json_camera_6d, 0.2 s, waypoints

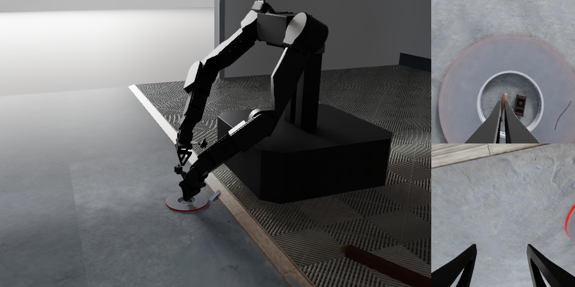R -154 79 2080, -13 94 31, 17 33 -93, 61. L -123 227 1889, -36 73 58, 63 -27 73, 4. Camera 883, 0 -94 -34
{"right": {"position": [-0.154, 0.079, 2.080], "rotation": [0.976, 0.068, 0.208, 0.175, 0.335, -0.926], "gripper": 0.061}, "left": {"position": [-0.123, 0.227, 1.889], "rotation": [-0.687, -0.629, 0.364, 0.631, -0.267, 0.728], "gripper": 0.004}}

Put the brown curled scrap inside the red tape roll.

{"right": {"position": [-0.154, 0.079, 2.080], "rotation": [0.976, 0.068, 0.208, 0.174, 0.334, -0.926], "gripper": 0.061}, "left": {"position": [-0.126, 0.232, 1.888], "rotation": [-0.687, -0.627, 0.369, 0.633, -0.266, 0.727], "gripper": 0.000}}
